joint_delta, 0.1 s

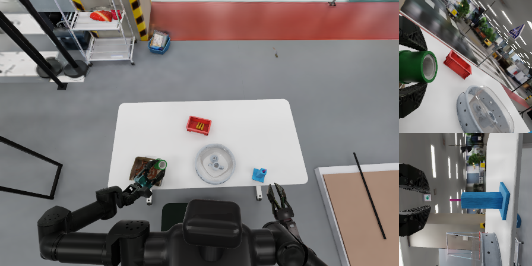R joints 61 -50 6 -97 150 65 9, 241 -359 161, 98 20 0, -20 98 0, 23. L joints -33 84 -89 -110 7 -22 29, 374 227 118, 75 -60 -28, -61 -46 -65, 56. Camera 69 41 1227, 41 -2 -91, -2 -100 2

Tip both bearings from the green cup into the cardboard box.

R500500500500500500500501 L527454486462537528579459
